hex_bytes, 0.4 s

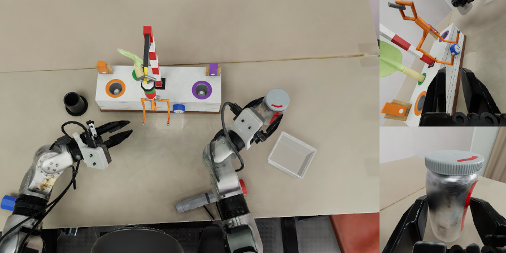R 183 828 294, 74 8 66, 66 1 -75, 50. L -140 823 248, 86 21 47, 21 69 -69, 19. Camera 924, 0 96 29, 100 0 0

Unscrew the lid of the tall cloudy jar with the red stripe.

7FE8088008068007FCE84800800800800800800C4A
